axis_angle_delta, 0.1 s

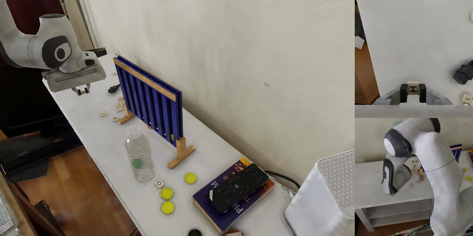R 434 189 52, 0 0 -100, 93 -36 -1, 17. Camera 193 -576 566, 50 52 -69, 69 -72 -4

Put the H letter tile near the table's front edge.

position: -0.4 2.0 0.1; rotation: -0.10 0.06 0.99 2.6; gripper: 1.3
